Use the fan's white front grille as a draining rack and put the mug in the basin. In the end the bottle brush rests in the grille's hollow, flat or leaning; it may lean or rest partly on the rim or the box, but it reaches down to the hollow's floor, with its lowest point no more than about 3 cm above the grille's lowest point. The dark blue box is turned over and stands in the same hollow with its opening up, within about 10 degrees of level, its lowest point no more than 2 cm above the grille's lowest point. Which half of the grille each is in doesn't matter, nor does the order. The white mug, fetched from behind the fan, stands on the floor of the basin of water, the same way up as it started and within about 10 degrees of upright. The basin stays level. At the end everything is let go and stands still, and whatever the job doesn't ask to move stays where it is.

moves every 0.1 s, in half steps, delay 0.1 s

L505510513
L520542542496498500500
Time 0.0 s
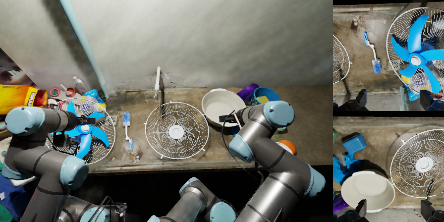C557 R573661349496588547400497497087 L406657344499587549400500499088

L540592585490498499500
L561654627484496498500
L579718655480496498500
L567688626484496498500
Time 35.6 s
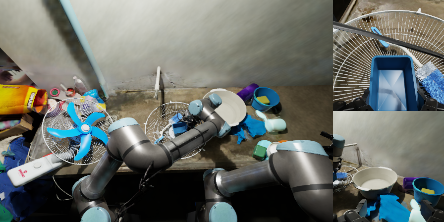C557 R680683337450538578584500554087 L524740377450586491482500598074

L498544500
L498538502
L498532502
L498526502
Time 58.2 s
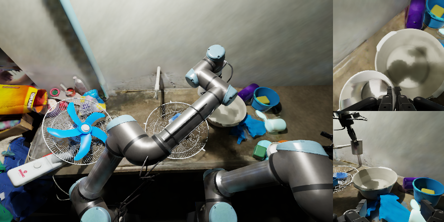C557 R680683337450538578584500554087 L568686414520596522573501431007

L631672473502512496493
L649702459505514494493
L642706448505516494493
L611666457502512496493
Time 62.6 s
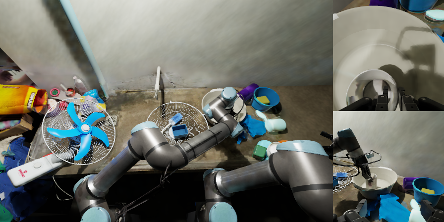C557 R680683337450538578584500554087 L600736405526594522565500424026

L496490496500500502519
L495480493500500500506
L493470493500500500506
L493460493500500500536
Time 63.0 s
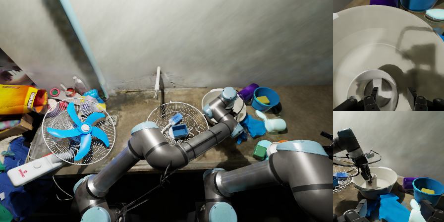C557 R680683337450538578584500554087 L600735405526594522565500424053

L493460493500500500535
L493460493500500502535
L493458493500500500535
L495466493500500500522
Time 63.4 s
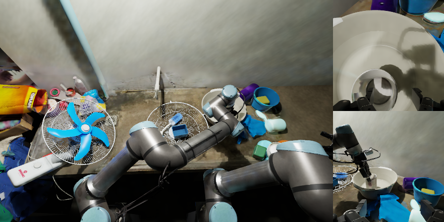C557 R680683337450538578584500554087 L599731404526594522565500424074

L496476496500500500507
L498486496
L498494498
L500496498
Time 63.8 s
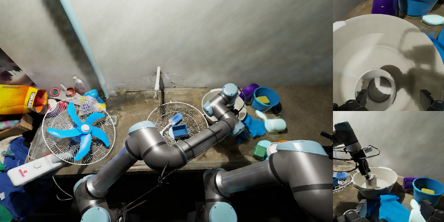C557 R680683337450538578584500554087 L598728404526594522565500424088

hold
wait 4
L491448491502500496500
L469356473511502491500
L456312461513502487500
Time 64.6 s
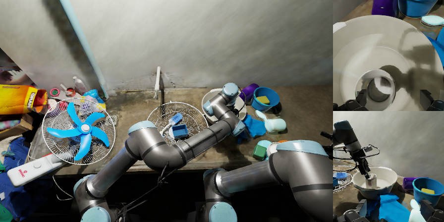C557 R680683337450538578584500554087 L598725403527594523565500424088

L459336466513502489500
L470384475509500491500
L482436484505500494500
L491470493
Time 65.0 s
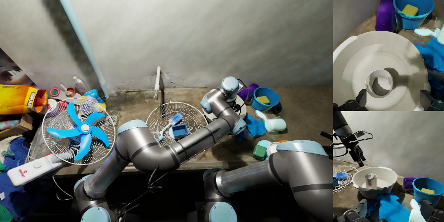C557 R680683337450538578584500554087 L594706400531591527564501424088

L494488497
L498496500
hold
hold
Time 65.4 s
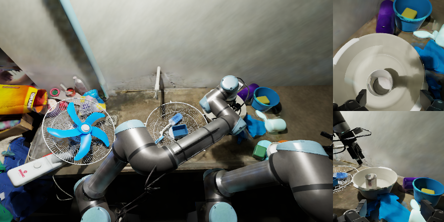C557 R680683337450538578584500554087 L593703399532591528564501424088

hold
hold
hold
hold
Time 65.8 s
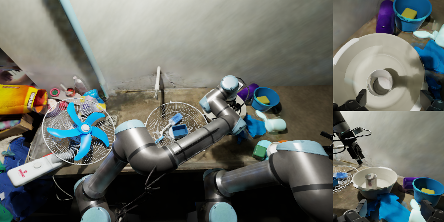C557 R680683337450538578584500554087 L593703399532591528564501424088

hold
hold
hold
hold
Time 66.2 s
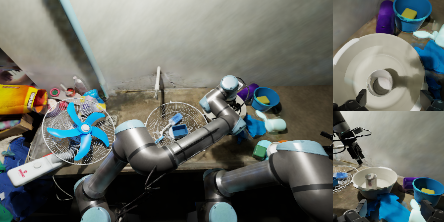C557 R680683337450538578584500554087 L593703399532591528564501424088

hold
hold
hold
hold
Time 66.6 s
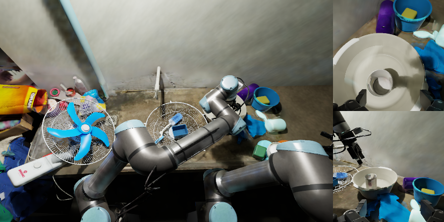C557 R680683337450538578584500554087 L593703399532591528565501424088

done
